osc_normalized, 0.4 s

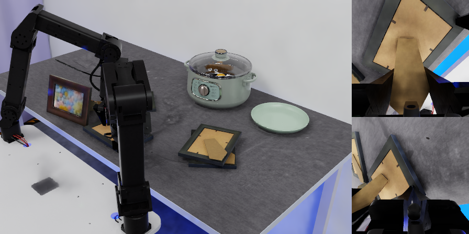R 192 -33 33, 39 44 -81, -50 -63 -59, 0. L 226 84 65, -11 7 -99, -84 -54 5, 51. Camera -496 -897 772, 63 59 -50, 68 -73 1

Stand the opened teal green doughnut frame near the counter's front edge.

[0.161, -0.033, 0.255, 0.444, -0.479, -0.017, 0.24, -0.013, -0.020, 0.223, -0.012, -0.059, -0.323, 0.74]
